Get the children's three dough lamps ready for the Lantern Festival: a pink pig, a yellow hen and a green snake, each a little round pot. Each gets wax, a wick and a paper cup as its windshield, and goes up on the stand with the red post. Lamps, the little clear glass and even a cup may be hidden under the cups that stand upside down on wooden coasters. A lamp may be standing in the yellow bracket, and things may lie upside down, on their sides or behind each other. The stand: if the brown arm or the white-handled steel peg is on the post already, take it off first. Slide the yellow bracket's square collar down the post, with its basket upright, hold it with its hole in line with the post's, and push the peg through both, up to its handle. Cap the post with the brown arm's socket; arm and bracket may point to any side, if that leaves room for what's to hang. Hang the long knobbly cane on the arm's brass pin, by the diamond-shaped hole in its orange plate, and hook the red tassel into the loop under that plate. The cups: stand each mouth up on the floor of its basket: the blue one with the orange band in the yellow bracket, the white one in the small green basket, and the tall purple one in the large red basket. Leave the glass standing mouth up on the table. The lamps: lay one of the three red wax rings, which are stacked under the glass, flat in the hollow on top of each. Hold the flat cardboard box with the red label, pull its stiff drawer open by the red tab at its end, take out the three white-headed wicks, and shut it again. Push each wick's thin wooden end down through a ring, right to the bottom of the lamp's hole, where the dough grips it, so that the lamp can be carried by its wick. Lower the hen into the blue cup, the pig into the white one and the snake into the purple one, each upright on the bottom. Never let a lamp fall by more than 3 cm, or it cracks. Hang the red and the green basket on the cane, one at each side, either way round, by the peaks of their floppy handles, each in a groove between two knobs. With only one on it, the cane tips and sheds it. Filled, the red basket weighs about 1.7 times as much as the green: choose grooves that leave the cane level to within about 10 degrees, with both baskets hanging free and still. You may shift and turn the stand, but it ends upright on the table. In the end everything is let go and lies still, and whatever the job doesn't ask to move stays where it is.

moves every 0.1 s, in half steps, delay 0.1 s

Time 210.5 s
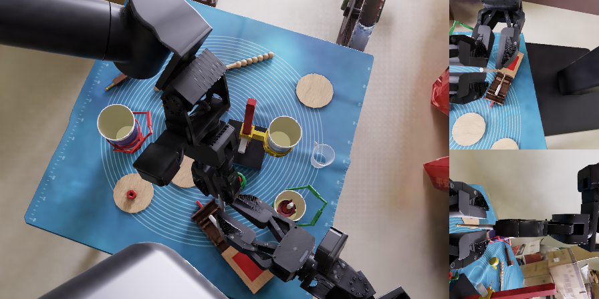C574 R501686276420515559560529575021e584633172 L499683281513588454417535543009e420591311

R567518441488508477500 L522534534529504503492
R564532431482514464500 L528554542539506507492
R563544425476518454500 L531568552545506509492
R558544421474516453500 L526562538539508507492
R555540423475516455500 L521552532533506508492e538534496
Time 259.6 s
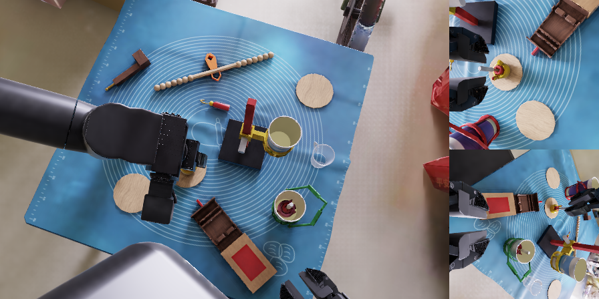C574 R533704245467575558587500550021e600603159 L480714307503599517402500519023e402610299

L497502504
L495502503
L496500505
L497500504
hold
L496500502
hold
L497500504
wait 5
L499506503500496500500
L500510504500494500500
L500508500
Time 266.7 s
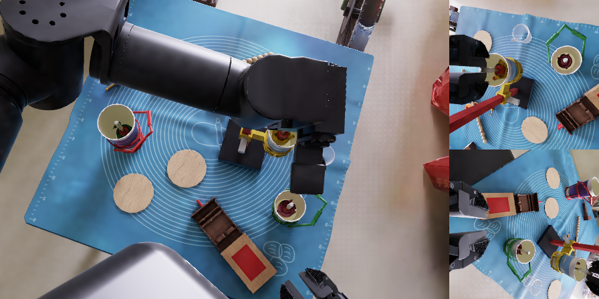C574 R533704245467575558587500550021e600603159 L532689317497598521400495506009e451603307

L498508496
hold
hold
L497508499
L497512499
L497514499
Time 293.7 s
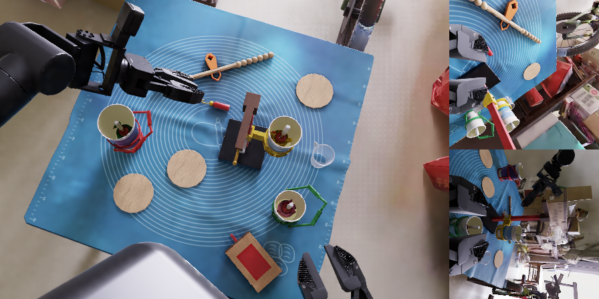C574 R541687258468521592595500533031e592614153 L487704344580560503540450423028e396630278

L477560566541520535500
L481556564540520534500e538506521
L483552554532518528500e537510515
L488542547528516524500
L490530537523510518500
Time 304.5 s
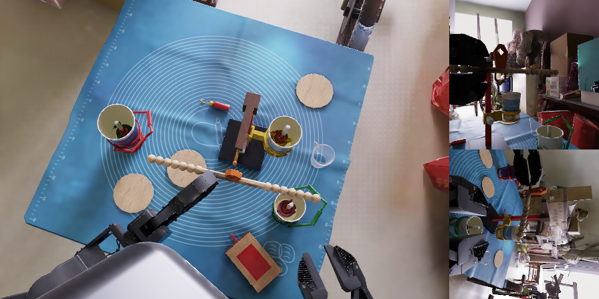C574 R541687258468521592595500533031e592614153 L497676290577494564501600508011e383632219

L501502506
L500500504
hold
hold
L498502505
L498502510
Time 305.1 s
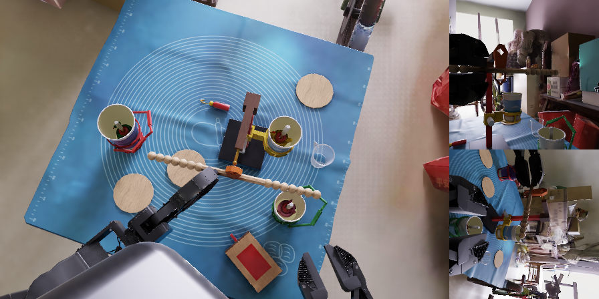C574 R541687258468521592595500533031e592614153 L497676291577494564501600508011e384632220

L498502510
L500502509
L502502508
L503502510
L502502508
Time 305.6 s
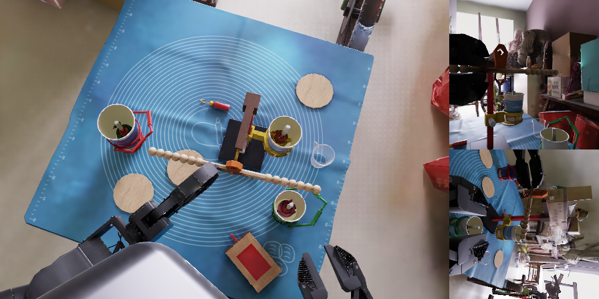C574 R541687258468521592595500533031e592614153 L497677294577494564501600508011e384633221

L500500509
L501500511
L503500510
L502500508
L502502508
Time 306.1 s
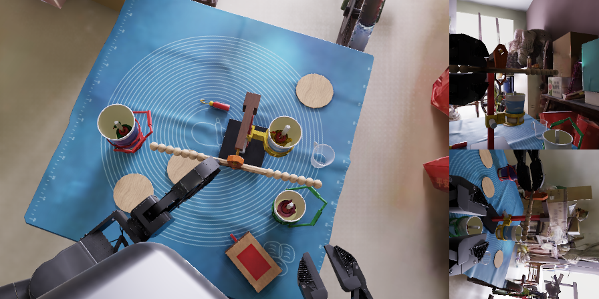C574 R541687258468521592595500533031e592614153 L498676296577494564501600508011e384634222

L501502511
L501502511
L502502508
L500502504
hold
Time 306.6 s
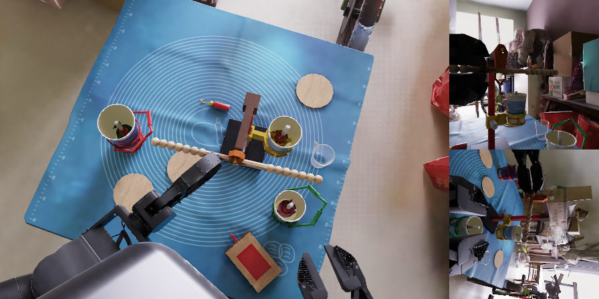C574 R541687258468521592595500533031e592614153 L498677298577494564501600508011e385635223

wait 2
L500506500
L500508500
L500504500
hold
L499502498499500498526
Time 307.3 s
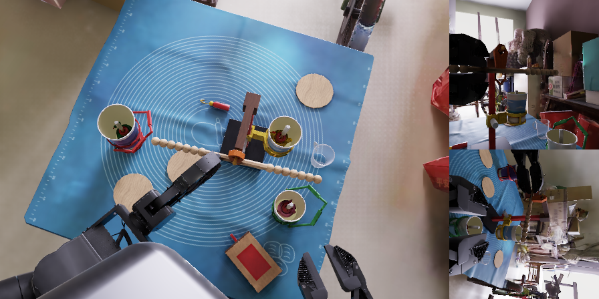C574 R541687258468521592595500533031e592614153 L498677298577494564501600508011e385635224

L499502498499500498526
L502502499500500500521
L502498499500500500509
hold
hold
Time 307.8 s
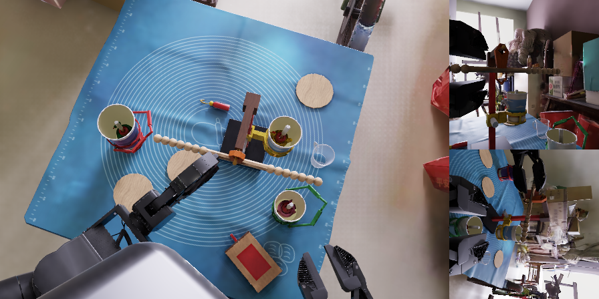C574 R541687258468521592595500533031e592614153 L498678298577494564501600508035e385634223

hold
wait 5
L478502480
L456504462
L456502462505508509500
L467494470510516515500
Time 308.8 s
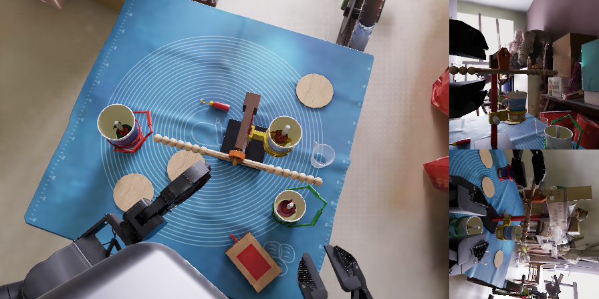C574 R541687258468521592595500533031e592614153 L493678293577494563501600508035e381631223

L484478481517528525500
L498472487524536533500
L504464494529538535500
L504466491527540536500
L506466495525540536500
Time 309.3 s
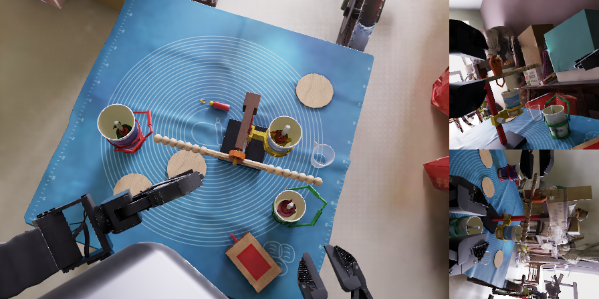C574 R541687258468521592595500533031e592614153 L491672289592508539480593529035e369615240

L504468500527540536500
L509470513527540536487
L510474524528542537487
L513476543526540534490
L513492525515526521500
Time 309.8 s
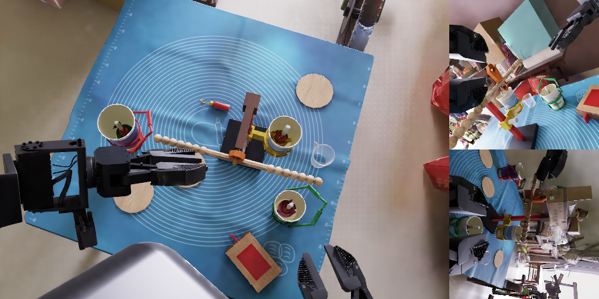C574 R541687258468521592595500533031e592614153 L492665293594533511467574559025e369588275

L511494539518526522500e565412570
L512496572523534531500e582398568
L523484610532540535500
L525486615530540536500
L527488614529540535500
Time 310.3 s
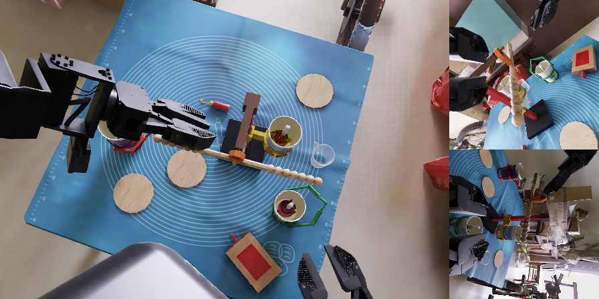C574 R541687258468521592595500533031e592614153 L495665309581558492471552580023e393561298

L524498604528538533500
L520512591525536532500
L515536573522532529500
L513552561520528526500
L505582540517528525500
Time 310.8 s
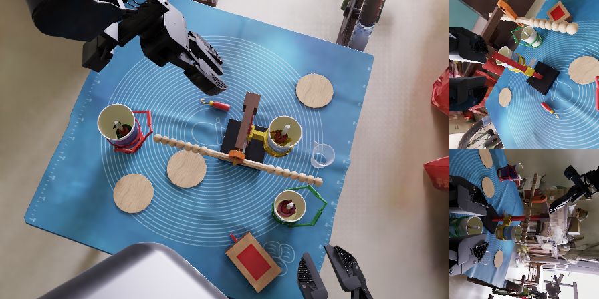C574 R541687258468521592595500533031e592614153 L500668333558580486488525596023e423550307

L502602530517528525500
L499622521516526528500
L502630521518526527500
L502632517515528526500e574600509
L500630518515528526500e565610500
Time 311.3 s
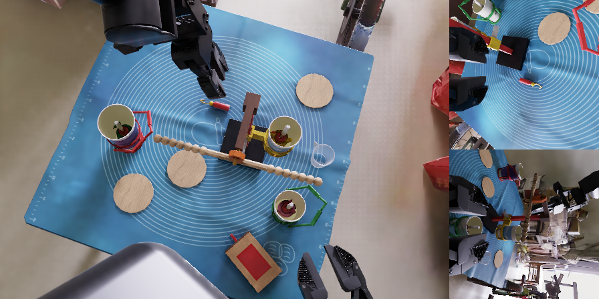C574 R541687258468521592595500533031e592614153 L500696341533594489509508599023e446565311

L503612514513522520500
L505596509511518517500
L500570509509514513500
L498552505505510511500
L497526504503504505500e498532496
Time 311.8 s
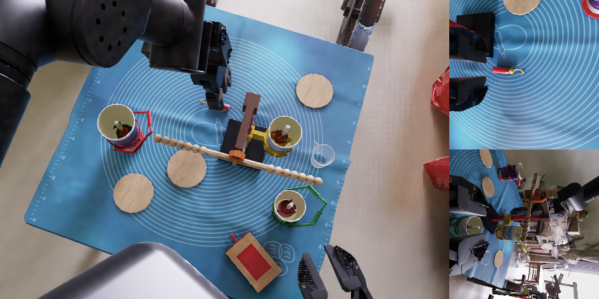C574 R541687258468521592595500533031e592614153 L500720345517598495526500597023e458586309

L498508501e487512502
hold
hold
hold
hold
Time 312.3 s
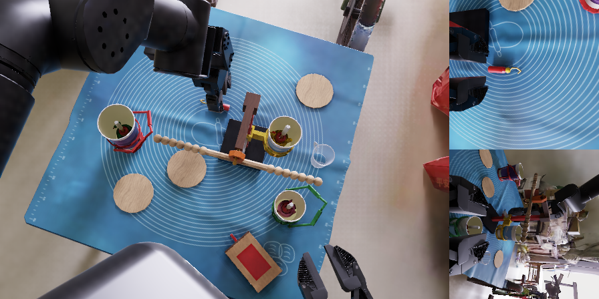C574 R541687258468521592595500533031e592614153 L500722345515599496527500596023e458590308

L504522498499500498500
L506544495500502496500
L505548488
L506540490
L509526495e489538492
L506522495e487534493
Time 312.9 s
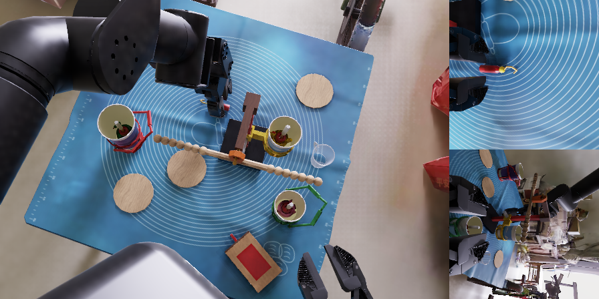C574 R541687258468521592595500533031e592614153 L501731345516599496528499596023e458598307

L507512496
L503504496
L502500499499500498477
L502498499499500498477
L500500500500500500486
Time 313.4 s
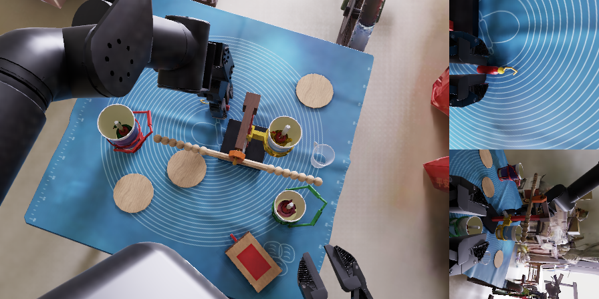C574 R541687258468521592595500533031e592614153 L501733345517598496527499596013e457601306

L500500500500500500488
L502500499500500500488
L502500499500500500488
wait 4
L500470500
L500440500
L497434508497486495490
L492444511495474489490
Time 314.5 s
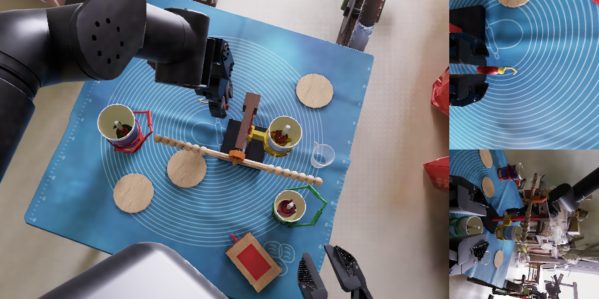C574 R541687258468521592595500533031e592614153 L501727344518598495526500597013e454596309

L481460503490460485490
L479464504487450480490e413478518
L479466502486446478490e408486513
L480466501485444479490
L486468498482446482490
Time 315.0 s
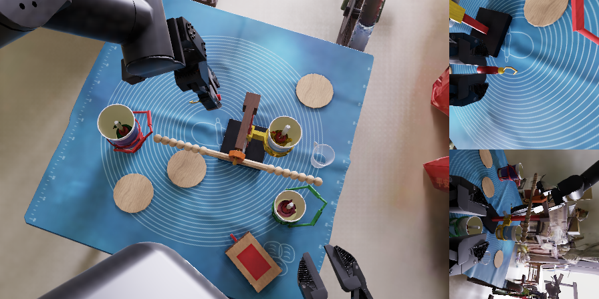C574 R541687258468521592595500533031e592614153 L496718344535594496485509598013e437588313

L484468499483446484490
L488470495480448488490
L490474494477448489490
L495474496473448491490
L494478492470448495490
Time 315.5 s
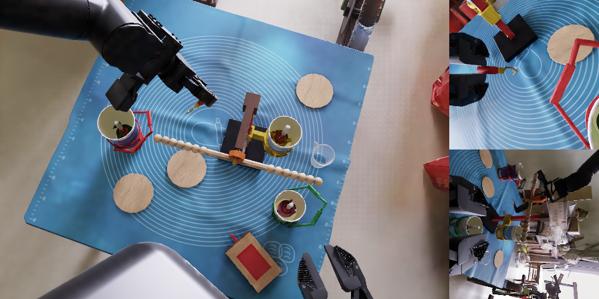C574 R541687258468521592595500533031e592614153 L492711343546589499443530576013e422587312

L495480489470450498490
L495482487470450498490
L496482488468452499490
L496484484466454499490
L500484487464454500490
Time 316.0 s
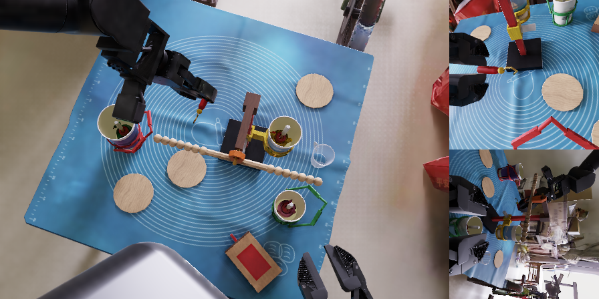C574 R541687258468521592595500533031e592614153 L491706339549587494416548526013e415588311

L499486485462456499490
L501488484460458500490
L500490482456460502490
L502490479455464500490
L507490478454464499490
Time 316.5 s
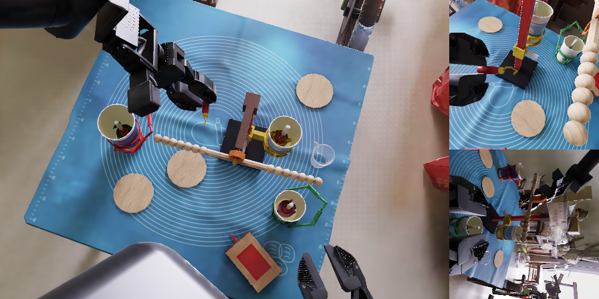C574 R541687258468521592595500533031e592614153 L491702334552583481415548479013e414591310

L509492473452466498490
L508492471452470498490
L510494466450474494490
L512494462448476491490
L513498455447480489490
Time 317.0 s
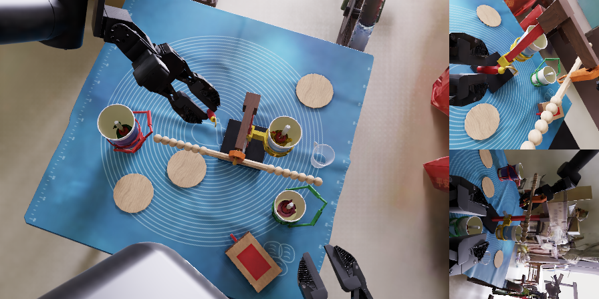C574 R541687258468521592595500533031e592614153 L494698326562568461428531438013e416601308

L514496452446482487490
L520496443446484483490
L524498436447486480490
L526500428458492479490
L529500425468496478490
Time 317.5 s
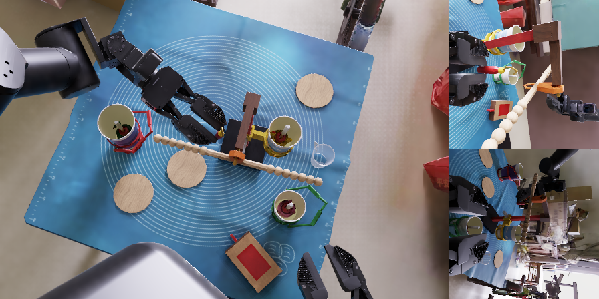C574 R541687258468521592595500533031e592614153 L499696312576535445440506420013e420620300

L524500441478498484490
L516502456486498489490
L508498480493498495490
L504500494
hold
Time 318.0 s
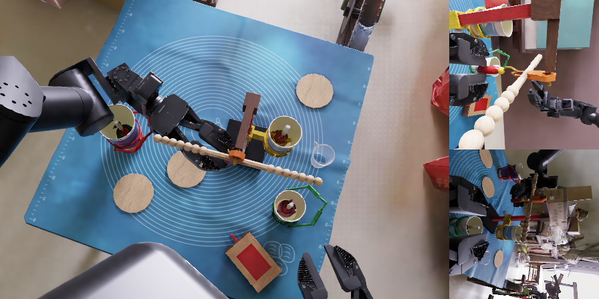C574 R541687258468521592595500533031e592614153 L503696301580518443442500419013e422628294

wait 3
L513500498
L523502497
L519500497
L506500499
hold
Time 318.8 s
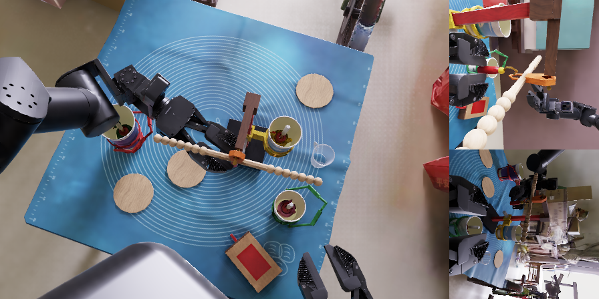C574 R541687258468521592595500533031e592614153 L506696300580518443442499419013e423629294

hold
L503500492
L503500485
L502500481
L503502483
L502510490
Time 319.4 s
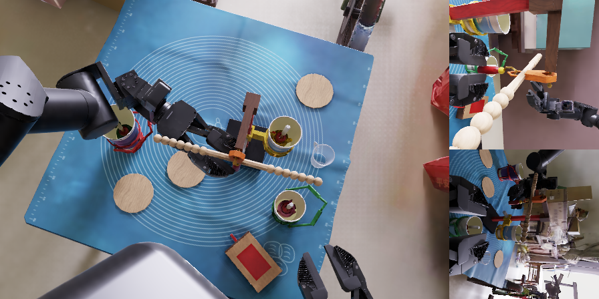C574 R541687258468521592595500533031e592614153 L507697298580518443442500418013e422628294

L499516498
L500512500
L501504497
hold
hold
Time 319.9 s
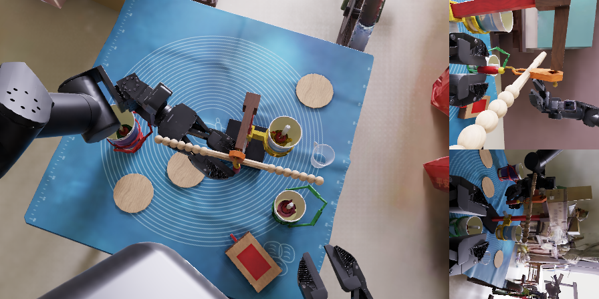C574 R541687258468521592595500533031e592614153 L507699297580518443442500419013e424630293

L500500500500500500516
L500500500500500500516
L500500500500500500513
L500500500500500500506
hold
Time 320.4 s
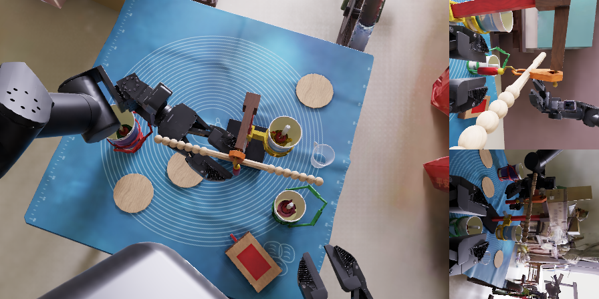C574 R541687258468521592595500533031e592614153 L507699297580518443442500419027e423630293

hold
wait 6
L486496512
L470490524503500501500
L465490554513500512500
L467488575523500519500
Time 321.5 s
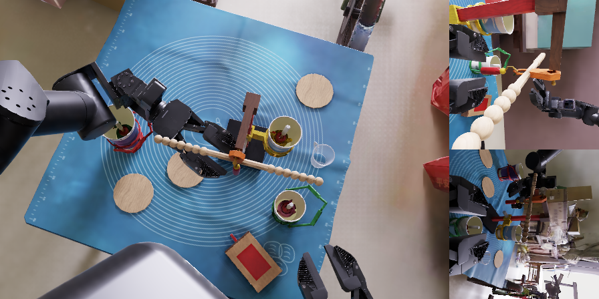C574 R541687258468521592595500533031e592614153 L503698300579521443441500419028e421627294

L462478584525496523500
L448478574522492525500
L423472564517484529500
L407466559514476531500
L395462558515472533500
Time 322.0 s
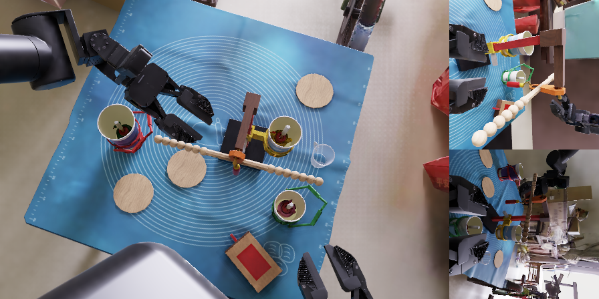C574 R541687258468521592595500533031e592614153 L489694318575549456449501414028e405606302

L398460555515472533500
L411464537521476528500
L422470520525480523500
L424480487533484521500
L423484468542486521500
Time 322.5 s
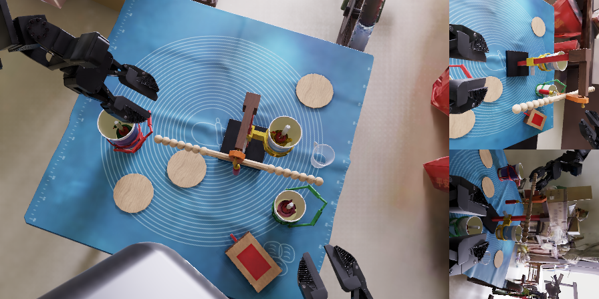C574 R541687258468521592595500533031e592614153 L463688327564575484469507405028e379586288

L433490440547490517500
L444496430551492512500
R505512504493504513495 L458506427551484508500
R511522508488506524495 L467514427547476503500
R516534510482508534500 L481522433538470494500
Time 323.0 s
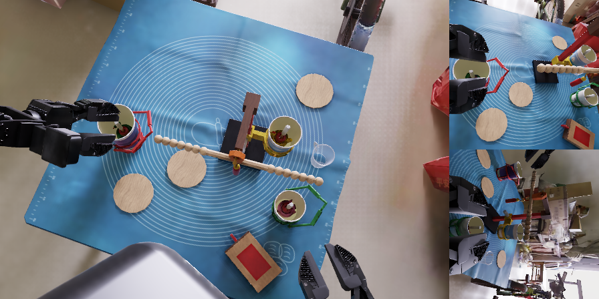C574 R542689259468522592595508531029e591615153 L447688315553579530478547415028e360589252

R522542511479508542500 L493526443532464488500
R520542512479508542500 L506530454528460485500
R520544512477510543500 L518530464526458480500
R518542513477510543500 L527530473524460477500
R518542513479508542500 L526530480523458475500
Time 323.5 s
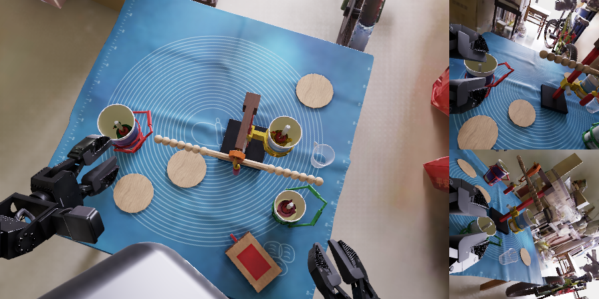C574 R547699262467527590585550516027e590619155 L446693306543556571514573433028e361598240

R518536513482506539500 L528528485525456474500
R519532515483508533500 L531526486525456474500
R515522512488506524500 L528526488522460477500
R511516508493502517500 L524524490522462477500
R509508504497502508500 L520518494519472484500
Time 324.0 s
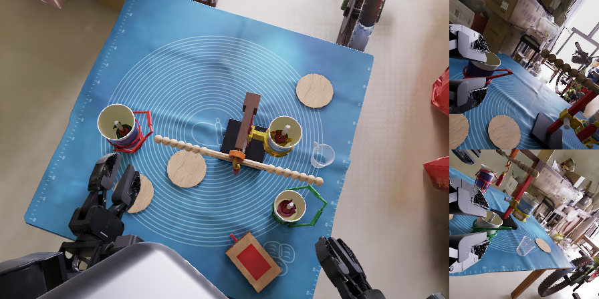C574 R551708265463530588566575502027e589621157 L451699302519530593551578464028e376624219

R506502504 L517516494511480490500
R501500502 L509506500506490495500
L506502499
hold
hold
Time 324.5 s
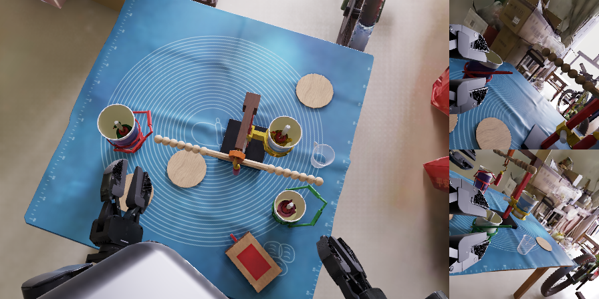C574 R551708265463530588564577501027e589622158 L454701301510522597560576477028e387633213

hold
R496510522 L506508524502498499500
R486522543502498499500 L513518547504496498500
R483516547 L510516551
R489514535 L507510544
R489512523 L503506532
R489508519 L504504525
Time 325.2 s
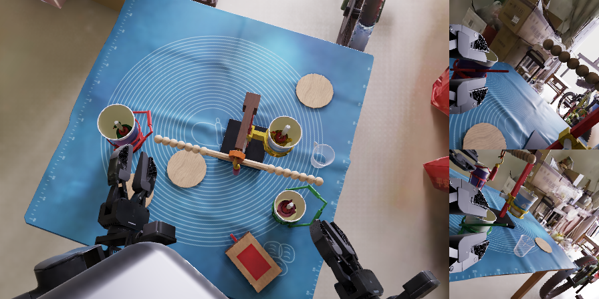C574 R549712274463529588565576502027e586628162 L455704311508520598561576479028e391637216

R494504510 L502504513
R496502502 L500502504
R498502496500498500473 L500502500500500500472
R496502497500498500473 L500504500500500500472
R497502499500498500482 L500502500500500500481
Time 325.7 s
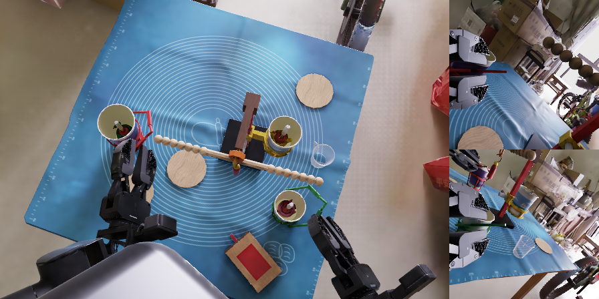C574 R548712276463529588565576502004e585630164 L455705313508520598561577479004e392638218

hold
hold
hold
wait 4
R493496499500500487496 L495494503495500487497
R488490499500500473496 L488488506490500476497
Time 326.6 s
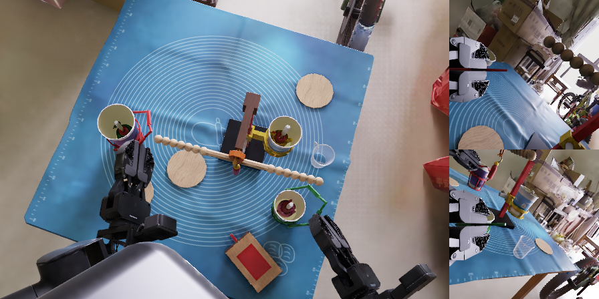C574 R548712276463530588566575503004e585630164 L456705313509520598563575479004e391638218

R482484496500500464497 L479482506486500469497
R479482495500500460497 L474482507486502464497
R478486496500502460497 L470484507485502463497
R477488494500502460497 L470486507485500463497
R477490494498502461497 L470488507486500464497
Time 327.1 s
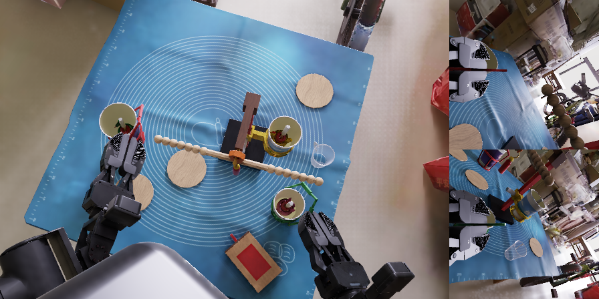C574 R543708277476540588589546503004e586627162 L451700316517528594583548471004e382630218

R477490494498500461497 L468490507484502465497
R475492495499500462497 L467492510484502465497
R474494498499500462497 L467494510486500464497
R477496498500500469497 L471496508487500471497e487482493
R481496498501500475497e483514497 L474496507490500476497
